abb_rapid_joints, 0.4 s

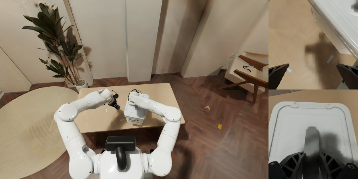R joints 8 -61 -12 -88 153 14 -76, 556 -105 225, 48 -15 -87, -23 -97 4, 24. L joints -32 -62 47 -87 -111 44 -7, 526 105 216, 27 -21 -94, -73 -68 -6, 85. Camera -129 -52 1206, 65 -2 -76, -1 -100 2
T_ROB_R: MoveAbsJ [7.8,-60.8,-11.5,-88.1,153.2,13.6,-75.6], vmax, fine, tool0;
T_ROB_R: g_MoveTo 24.3;
T_ROB_L: MoveAbsJ [-32.1,-62.0,46.7,-86.7,-110.9,43.6,-7.2], vmax, fine, tool0;
T_ROB_L: g_MoveTo 84.7;

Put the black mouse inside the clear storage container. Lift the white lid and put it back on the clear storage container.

T_ROB_R: MoveAbsJ [6.5,-61.2,-14.1,-88.2,151.8,11.6,-72.8], vmax, fine, tool0;
T_ROB_R: g_MoveTo 7.8;
T_ROB_L: MoveAbsJ [-32.1,-62.0,46.7,-86.7,-111.0,43.6,-7.2], vmax, fine, tool0;
T_ROB_L: g_MoveTo 85.4;
